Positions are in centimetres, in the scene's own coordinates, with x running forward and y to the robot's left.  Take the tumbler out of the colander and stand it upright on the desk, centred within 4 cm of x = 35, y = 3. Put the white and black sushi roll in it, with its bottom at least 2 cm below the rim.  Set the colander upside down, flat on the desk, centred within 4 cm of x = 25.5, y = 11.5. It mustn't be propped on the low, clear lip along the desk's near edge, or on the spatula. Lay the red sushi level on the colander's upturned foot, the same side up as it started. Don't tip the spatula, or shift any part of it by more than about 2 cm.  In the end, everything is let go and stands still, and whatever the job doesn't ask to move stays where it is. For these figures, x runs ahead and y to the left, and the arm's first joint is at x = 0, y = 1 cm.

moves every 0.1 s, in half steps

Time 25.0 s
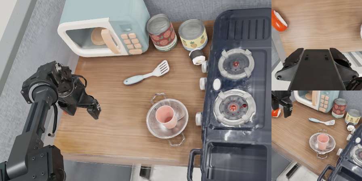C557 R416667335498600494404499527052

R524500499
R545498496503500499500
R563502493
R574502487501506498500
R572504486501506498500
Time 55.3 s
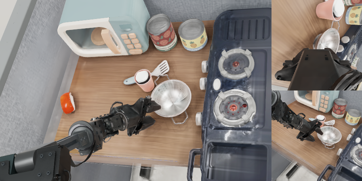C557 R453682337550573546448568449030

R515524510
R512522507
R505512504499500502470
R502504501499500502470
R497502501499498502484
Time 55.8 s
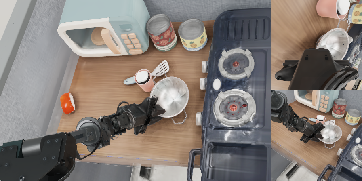C557 R455686338550573546447568449006

R497502501500498500494
R497500501500498500494
R497500501500498500494
R491478501
R487456499
R469438502506490500494
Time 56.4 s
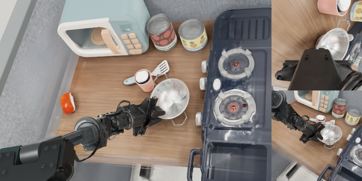C557 R455683337551575543447566446007

R456426508511478500494
R439432508512470498494
R434440503512468498494
R429448499510466497494
R428454497509468499494
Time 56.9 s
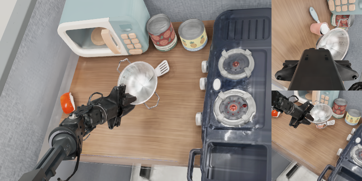C557 R441668340539570560463572441007

R434464493505470498494
R449472492505476498494
R459478494505480498494
R465482495503484499494
R481490494500490500494
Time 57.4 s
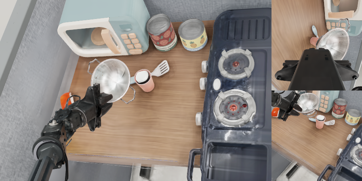C557 R431663340529567568475574437007

R485490494503492499494
R482486497504490500494
R480488496503490499494
R482488497503490499494
R482488497503490499494
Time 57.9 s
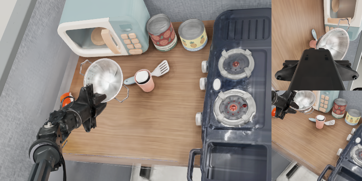C557 R428661339526566570480575437007

R482488497503490499494
R484486498504492502494
R488490497
R494492498
R496496498
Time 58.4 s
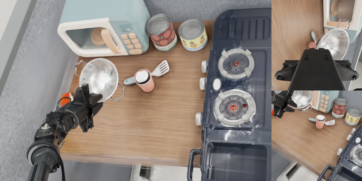C557 R426660339524566571483575437007

R496494498
R496494498
R496492498
R496496498
R496498498
hold
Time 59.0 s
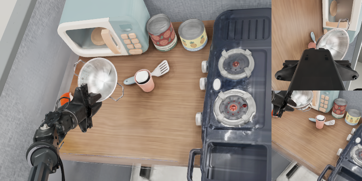C557 R426659339523565572483576437007

hold
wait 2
R500498500498472462494
R499500502495444427494
R501504498494440413494
R506512491491444410494
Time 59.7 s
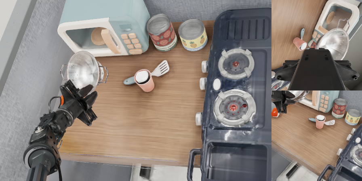C557 R424654342523552582542571443007

R505520489488448407494
R509528484483450403494
R509530484482454400494
R510530485485458399494
R509530484481460397494
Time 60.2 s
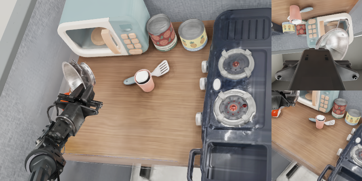C557 R424652343525536590596501472007

R507530483482464396494
R509528484483468394494
R509532484480470395494
R508530486481474393494
R508528486482478391494
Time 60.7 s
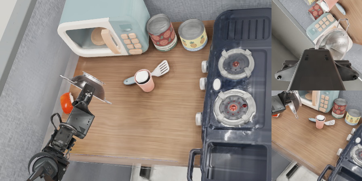C557 R425652343528518594558419498007

R506528485480482390494
R509530484480484390494
R506544485488490435494
R508560486496498479494
R508568486496498488494
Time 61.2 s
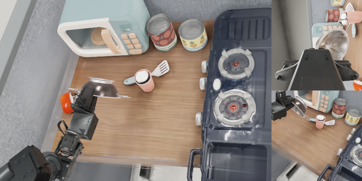C557 R424656343530505595506400503007

R509566484496498488494
R509564484497498490494
R509564484497498490494
R509556484496498490494
R508546486493498491494
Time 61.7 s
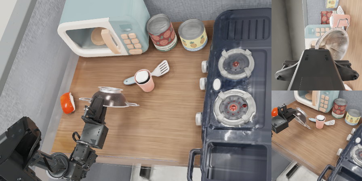C557 R425667342531500595502400499007

R503526486494496493514
R503518486495496496507
R501518481482496501513
R501526472466496504507
R505524467464498505513
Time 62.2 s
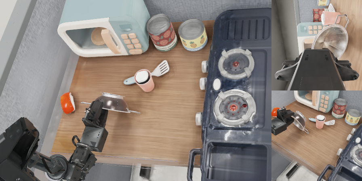C557 R424671341528512595506401511023

R510520465464500505509
R510522470464500505512
R507520473464498505508
R509524471464500505513
R511524472463502507509
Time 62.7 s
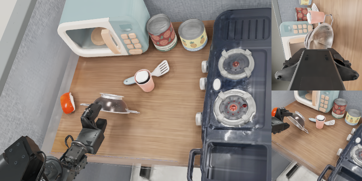C557 R422674337524541588512409539043

R511526472461500506510
R512524475465502507506
R511522479469502507500
R509518482472504506500
R509516484479504504500
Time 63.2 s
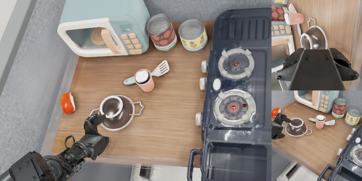C557 R422680331520567572515425565051

R505508487483502506500
R502506486478502506500
R502500494487504506500
R502496496484504507500
R499498491475502507500
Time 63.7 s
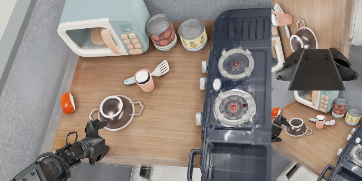C557 R421682327518580557517440578051

R500494500488506508500
R505496504498506504500
R506498502
R504500502
R504502502
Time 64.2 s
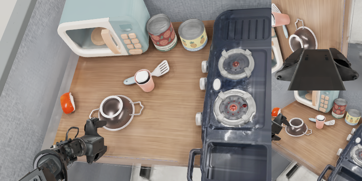C557 R421681327516582554520443580051

R506500502
hold
hold
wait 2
R506488500502504501500
R510472502501508503500
